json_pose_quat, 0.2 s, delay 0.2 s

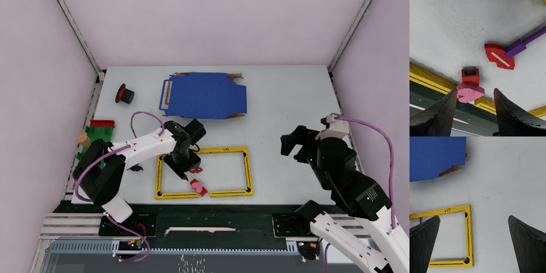R 199 -244 277, 94 9 -34, -3 -95 -31, 83. L 181 91 55, 3 1 -100, 70 -71 1, 45. Camera -163 11 941, 49 3 -87, 0 -100 -3
{"right": {"position": [0.199, -0.244, 0.277], "rotation": [0.122, -0.813, 0.101, -0.560], "gripper": 0.083}, "left": {"position": [0.181, 0.091, 0.055], "rotation": [0.001, 0.925, 0.381, 0.013], "gripper": 0.045}}

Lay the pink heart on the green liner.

{"left": {"position": [0.175, 0.091, 0.053], "rotation": [-0.002, 0.926, 0.378, 0.002], "gripper": 0.046}}
